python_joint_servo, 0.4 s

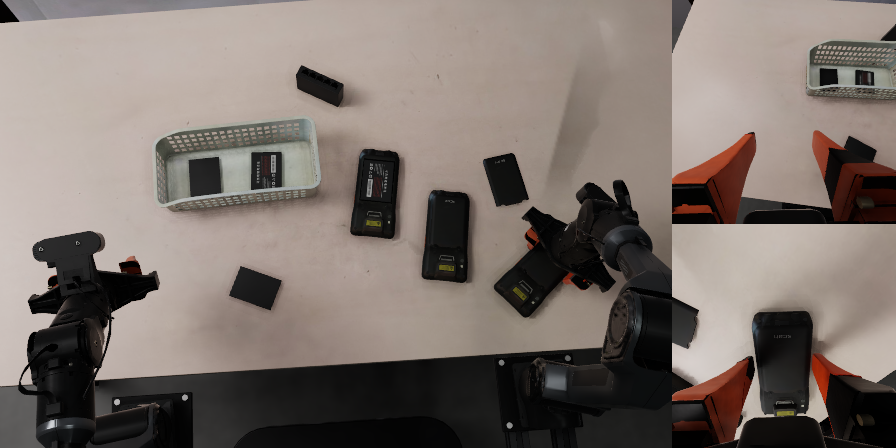R joints -16 93 -32 0 35 33, 200 -356 31, -1 1 -100, -79 -62 0, 70. L joints 4 51 -29 -1 39 3, 222 319 167, 57 6 -82, 9 -100 -1, 67. Camera 2 17 1105, 26 -3 -96, -10 -99 0
right.servo_j([-0.286, 1.616, -0.552, 0.006, 0.613, 0.574])
right.gripper.move(0.070)
left.servo_j([0.075, 0.897, -0.498, -0.026, 0.683, 0.053])
left.gripper.move(0.067)

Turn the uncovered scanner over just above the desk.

right.servo_j([-0.285, 1.534, -0.597, 0.005, 0.739, 0.576])
right.gripper.move(0.085)
left.gripper.move(0.068)
